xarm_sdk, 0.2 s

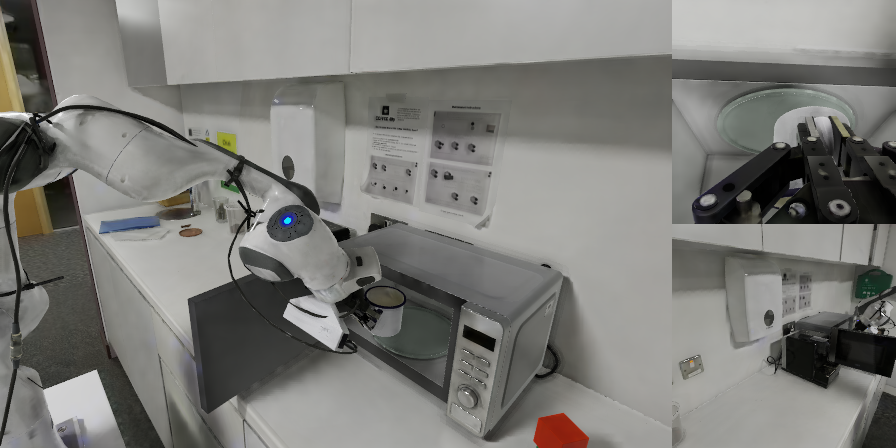R 591 -335 141, 61 7 -79, -10 100 1, 14. Camera 97 -785 576, 63 71 -31, 75 -66 2
arm.set_servo_cartesian([591.0, -335.3, 141.2, 179.2, 37.7, -174.9])
arm.set_gripper_position(133)

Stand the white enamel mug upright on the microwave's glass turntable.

arm.set_servo_cartesian([629.5, -351.2, 126.2, 179.9, 37.6, -175.4])
arm.set_gripper_position(0)
